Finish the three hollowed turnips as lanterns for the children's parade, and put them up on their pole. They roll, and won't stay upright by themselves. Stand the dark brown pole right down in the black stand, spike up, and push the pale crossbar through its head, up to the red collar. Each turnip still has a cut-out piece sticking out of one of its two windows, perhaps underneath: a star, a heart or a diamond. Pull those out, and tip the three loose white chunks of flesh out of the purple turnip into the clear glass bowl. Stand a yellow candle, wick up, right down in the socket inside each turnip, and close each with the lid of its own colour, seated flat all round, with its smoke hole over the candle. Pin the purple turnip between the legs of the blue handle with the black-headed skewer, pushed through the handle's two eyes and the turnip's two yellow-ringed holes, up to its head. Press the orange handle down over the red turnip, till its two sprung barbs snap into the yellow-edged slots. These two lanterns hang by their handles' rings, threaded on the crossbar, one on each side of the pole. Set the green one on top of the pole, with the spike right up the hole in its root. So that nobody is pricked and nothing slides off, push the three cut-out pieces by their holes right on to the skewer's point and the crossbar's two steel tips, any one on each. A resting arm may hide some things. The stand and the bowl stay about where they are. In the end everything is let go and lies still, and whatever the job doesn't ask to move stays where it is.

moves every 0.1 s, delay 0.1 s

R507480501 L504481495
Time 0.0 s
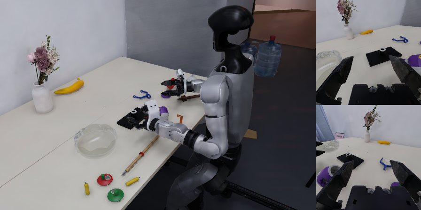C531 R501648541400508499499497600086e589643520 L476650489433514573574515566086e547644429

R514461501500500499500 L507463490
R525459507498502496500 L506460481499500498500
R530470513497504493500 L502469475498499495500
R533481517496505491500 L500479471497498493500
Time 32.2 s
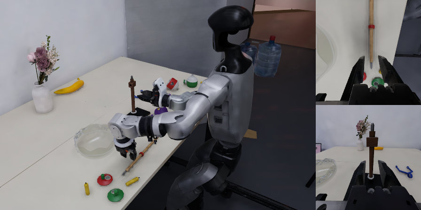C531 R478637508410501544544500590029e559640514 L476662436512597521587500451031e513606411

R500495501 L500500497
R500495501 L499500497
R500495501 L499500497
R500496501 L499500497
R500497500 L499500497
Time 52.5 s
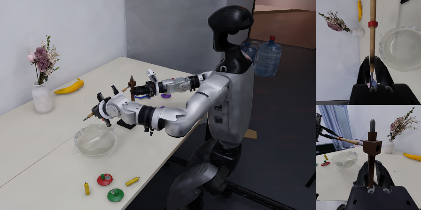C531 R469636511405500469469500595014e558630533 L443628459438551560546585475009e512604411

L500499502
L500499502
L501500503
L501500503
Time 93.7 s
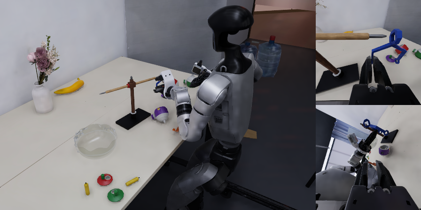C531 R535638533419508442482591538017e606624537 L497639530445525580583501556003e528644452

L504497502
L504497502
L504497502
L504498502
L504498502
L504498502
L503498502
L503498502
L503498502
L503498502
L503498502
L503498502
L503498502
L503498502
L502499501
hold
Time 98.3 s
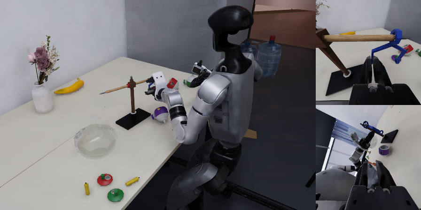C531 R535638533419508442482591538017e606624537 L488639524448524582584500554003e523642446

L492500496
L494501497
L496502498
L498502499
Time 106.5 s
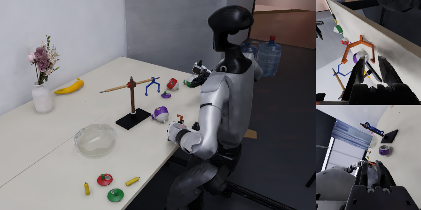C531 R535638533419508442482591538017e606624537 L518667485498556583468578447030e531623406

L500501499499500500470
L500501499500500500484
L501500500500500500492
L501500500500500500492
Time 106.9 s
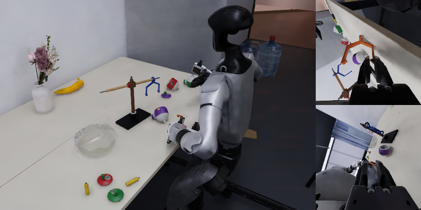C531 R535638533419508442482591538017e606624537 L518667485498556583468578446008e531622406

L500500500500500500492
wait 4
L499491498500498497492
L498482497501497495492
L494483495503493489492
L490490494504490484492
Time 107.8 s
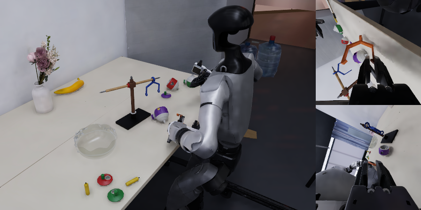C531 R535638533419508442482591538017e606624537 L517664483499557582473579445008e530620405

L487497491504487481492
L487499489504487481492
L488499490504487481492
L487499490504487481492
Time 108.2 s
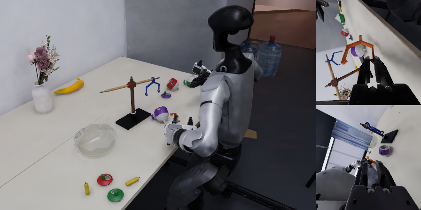C531 R535638533419508442482591538017e606624537 L514663480498553585497585447008e530617404

L487499490504487481492
L486499489504487481492
L486499489504487481492
L486499489504487481492
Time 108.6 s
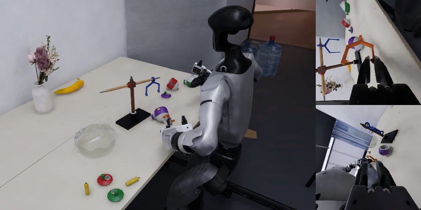C531 R535638533419508442482591538017e606624537 L510663477497550587524584452008e529616404

L486499489504487481492
L486499489504487481492
L486499489504487481492
L486499489504487482492
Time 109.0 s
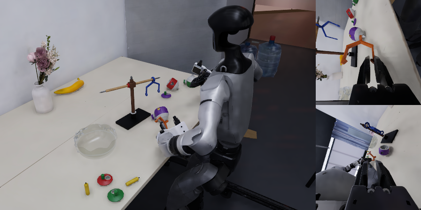C531 R535638533419508442482591538017e606624537 L506663474495547588549578461008e529615404

L486499489503487482492
L486499489503488482492
L485498489504488481492
L485499488504487481492
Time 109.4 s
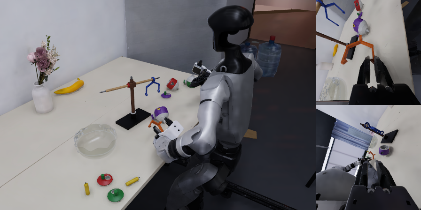C531 R535638533419508442482591538017e606624537 L502663470493545589570566473008e528615404

L485499487504487481492
L485499488504487482492
L484499488504487482492
L484499488503487482492
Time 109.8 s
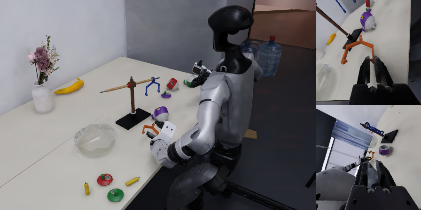C531 R535638533419508442482591538017e606624537 L498663467490542590586548487008e528615404

L484499487503486482492
L484499487503486482492
L484500486503486482492
L484500486503487482492
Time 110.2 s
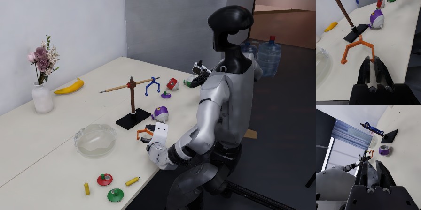C531 R535638533419508442482591538017e606624537 L494663463486541590596528502008e527615404

L484501486502487482492
L484501486502487482492
L488505489501490488492
L492508492500494493492
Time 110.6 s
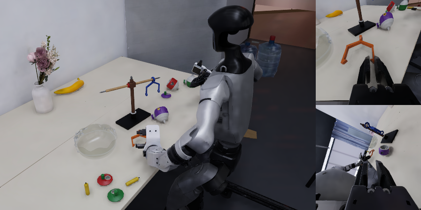C531 R535638533419508442482591538017e606624537 L490663460482541590598507516008e527615404

L494510495500497498492
L495509496
L496509495499498499492
L497508495
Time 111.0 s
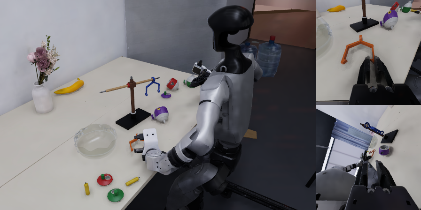C531 R535638533419508442482591538017e606624537 L489666459481540589598502520008e528617405

L496507496
L496505497
L497502497
L498501497
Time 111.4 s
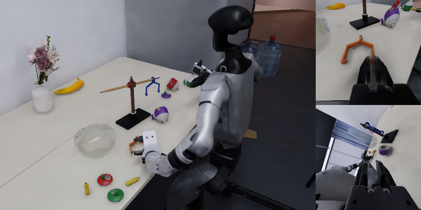C531 R535638533419508442482591538017e606624537 L489669459481541589598501521008e528619406

L497500497
L497500497
L497500497
L497499497
L497499498
L497499498
L497499498
L497499498
L497499498
L497499498
L497499498
L497499498
L497499498
L497499498
L497499498
L497499498
L497499498
L498499498
L498499499
hold
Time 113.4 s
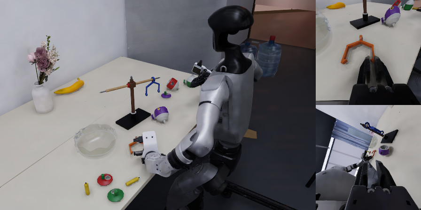C531 R535638533419508442482591538017e606624537 L488669458481541589598501521008e528619406

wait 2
L500502499
L500504499
L500506500
L501507500
L501505500
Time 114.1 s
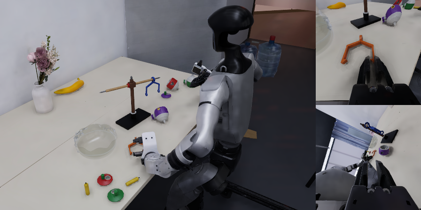C531 R535638533419508442482591538017e606624537 L488670458480541589598502521008e528620406

L501503500
L502503500
L502503500
L502503500
L502503500
L502503500
L502503499
L500500500500500500492
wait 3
L500500500500500500520
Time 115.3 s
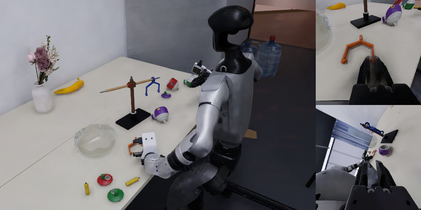C531 R535638533419508442482591538017e606624537 L488670458480541589598503521008e528621407

L500500500500500500520
L500500500500500500515
hold
hold
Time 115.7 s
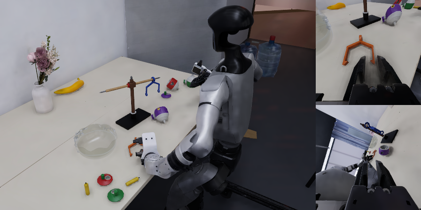C531 R535638533419508442482591538017e606624537 L488670458480541589598503521027e528621407

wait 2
L501493495
L502485491
L503478490
L502475492
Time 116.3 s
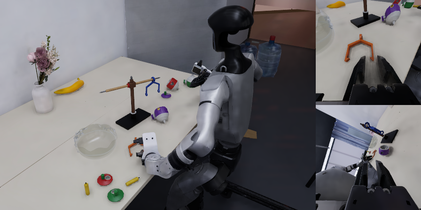C531 R535638533419508442482591538017e606624537 L489668455480543588598502521027e528618405

R500509506508502497500 L500482497
R499518513515503494500 L498490501
R499524519521503492500 L498495502
R499524521522502492500 L499497501
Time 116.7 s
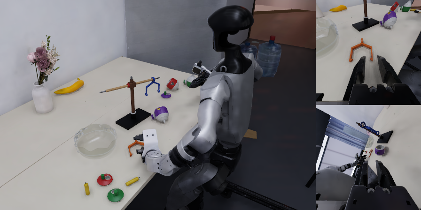C531 R535641535418517445486587547017e606623538 L489663453480542589598502521027e528613403

R500523522522502492500 L500498501
R501522523522502492500 L500498501
R502519525523501493500
R502516526523500493500
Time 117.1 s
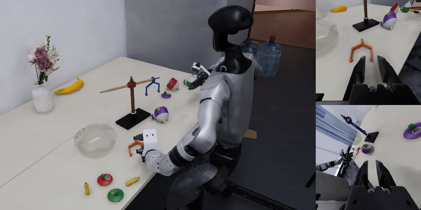C531 R535649542420537454494573568017e605621539 L489663454480541589598503521027e528613403

R502513526523499494500
R502511526523499494500
R502509527524498495500
R502506527524498495500
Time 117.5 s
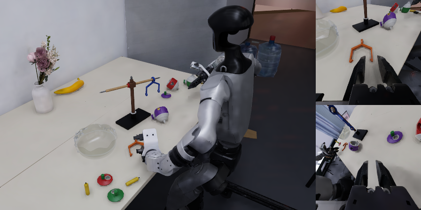C531 R535653551423553465498553585017e604618541 L489663454480541589598503521027e528613403

R502503527524496496500
R502501526524496496500
R501498526524495497500
R500497526524494497500
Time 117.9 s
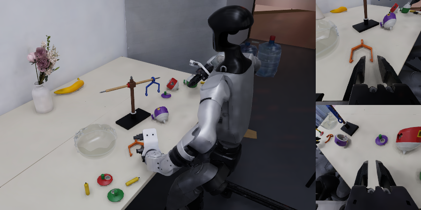C531 R536654559427565478496528596017e604615543 L489663454480541589598503521027e528613403

R499494525524493498500
R500493524523493498500
R500492523523493498500
R499490522523492498500
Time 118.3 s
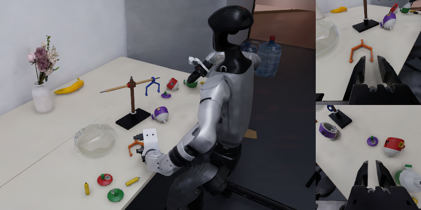C531 R536653566430571489488503599017e603612544 L489663454480541589598503521027e528613403

R497488520523490498500
R497487519523490499500
R496487517522489499500
R497487516522489499500
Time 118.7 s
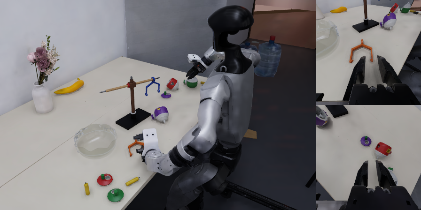C531 R535649572431573499476478595017e603609546 L489663454480541589598503521027e528613403

R496487514521488499500
R496486512521487499500
R495486511520487499500
R495487509520486499500
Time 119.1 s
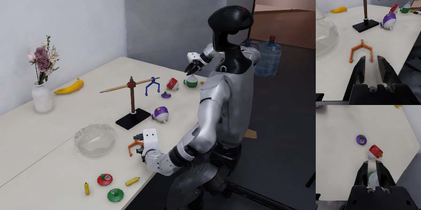C531 R533645576431573506462458582017e602607546 L489663454480541589598503521027e528613403

R495488507519485499505
R495489506519485498505
R495490504519484498500
R496492503518484498500
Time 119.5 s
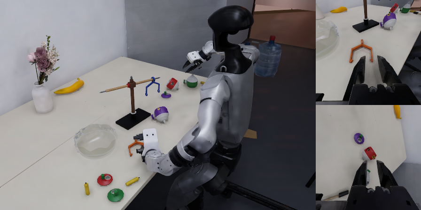C531 R531642577431571508449442564022e602605547 L489663454480541589598503521027e528613403

R497494501517484498500
R497494501517483498500
R498496500516482497500
R498498499516482496500
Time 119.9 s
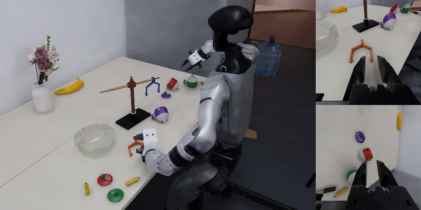C531 R530640576430571507437434540022e600604548 L489663454480541589598503521027e528613403

R501502498515482495500
R503504498514482495500
R505506498513482494500
R506509498512482493500
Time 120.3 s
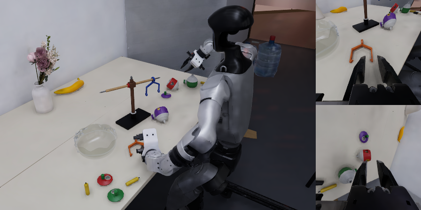C531 R530641574432573504427432513022e598604549 L489663454480541589598503521027e528613403

R508512497511482492500
R510514498510482491500
R514517499510482490500
R517518499509482489500
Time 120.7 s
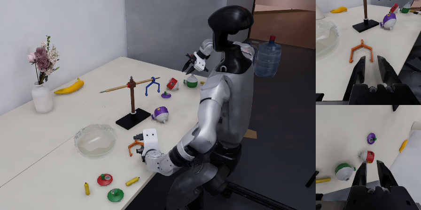C531 R532645573439579499422439488022e596604550 L489663454480541589598503521027e528613403

R522521500508482487500
R524521501508483487500
R529523504507484485500
R533523505507485483500
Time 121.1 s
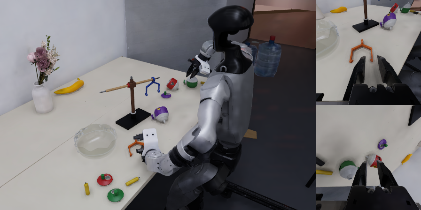C531 R539651573450587495420452464022e593605551 L489663454480541589598503521027e528613403

R537521508506486482500
R542521508505488481500
R531515507503493486500
R533513508503495485500
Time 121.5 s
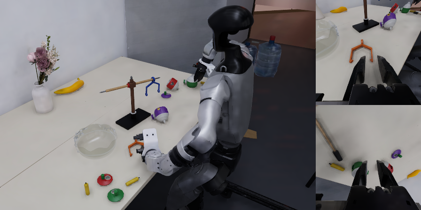C531 R550658575468595495420470448022e590604551 L489663454480541589598503521027e528613403

R533510509503496486500
R535510509503496485500
R532506509503497487500e500488501
R527503509503499489500e500488501
